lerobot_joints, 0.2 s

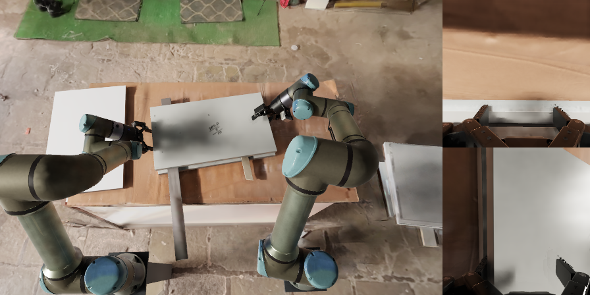R joints 76 -56 89 -109 -58 -25, 652 -222 50, -9 57 -82, -11 81 58, 88. L joints 88 -58 114 -156 -134 77, 569 278 24, 10 -69 -72, 99 15 0, 88. Camera 7 -13 1176, 41 -2 -91, -3 -100 1
{"right_j1.pos": 76.4, "right_j2.pos": -55.5, "right_j3.pos": 89.3, "right_j4.pos": -109.4, "right_j5.pos": -58.0, "right_j6.pos": -25.2, "right_grip.pos": 100, "left_j1.pos": 88.1, "left_j2.pos": -57.9, "left_j3.pos": 114.2, "left_j4.pos": -155.9, "left_j5.pos": -133.7, "left_j6.pos": 76.6, "left_grip.pos": 100}

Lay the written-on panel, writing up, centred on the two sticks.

{"right_j1.pos": 76.6, "right_j2.pos": -55.4, "right_j3.pos": 89.4, "right_j4.pos": -109.6, "right_j5.pos": -57.7, "right_j6.pos": -25.1, "right_grip.pos": 99, "left_j1.pos": 88.1, "left_j2.pos": -57.8, "left_j3.pos": 114.1, "left_j4.pos": -155.9, "left_j5.pos": -134.0, "left_j6.pos": 76.7, "left_grip.pos": 100}
